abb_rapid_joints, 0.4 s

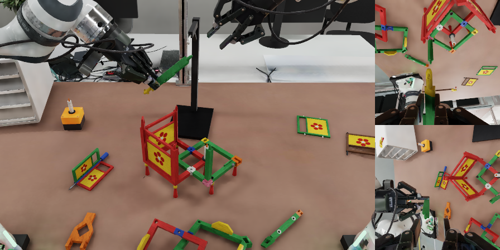R joints 53 -36 1 -135 29 134 44, 240 -78 529, 7 67 -74, -4 -74 -67, 35. L joints -3 -40 -40 -141 -72 117 -89, 247 76 411, -7 -68 -73, 99 -14 3, 15. Camera -502 0 817, 81 -1 -59, 0 -100 1
T_ROB_R: MoveAbsJ [52.6,-36.4,1.2,-134.9,29.3,134.0,43.7], vmax, fine, tool0;
T_ROB_R: g_MoveTo 34.7;
T_ROB_L: MoveAbsJ [-2.7,-39.9,-40.0,-141.4,-71.9,117.2,-88.7], vmax, fine, tool0;
T_ROB_L: g_MoveTo 15.3;

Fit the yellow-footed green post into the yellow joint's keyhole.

T_ROB_R: MoveAbsJ [52.6,-36.4,1.2,-134.9,29.3,134.0,43.8], vmax, fine, tool0;
T_ROB_R: g_MoveTo 34.4;
T_ROB_L: MoveAbsJ [-2.8,-36.5,-43.4,-140.7,-79.1,123.2,-87.4], vmax, fine, tool0;
T_ROB_L: g_MoveTo 0.3;
